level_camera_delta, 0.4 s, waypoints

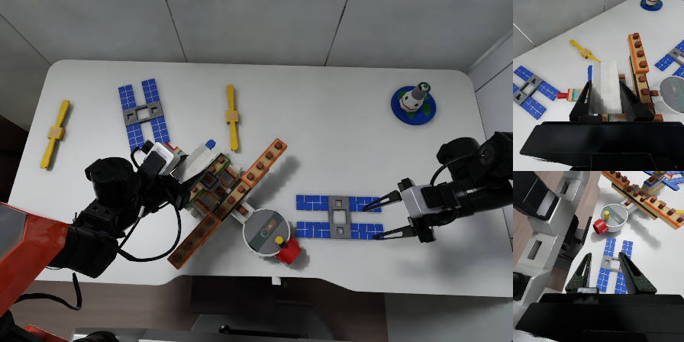R 215 536 82, -79 59 -18, -21 3 98, 45. L -130 568 201, 56 49 66, 76 1 -65, 43. Camera 690, 0 95 32, 100 0 0

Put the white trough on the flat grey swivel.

R500500500500500500499 L500505498498500501457
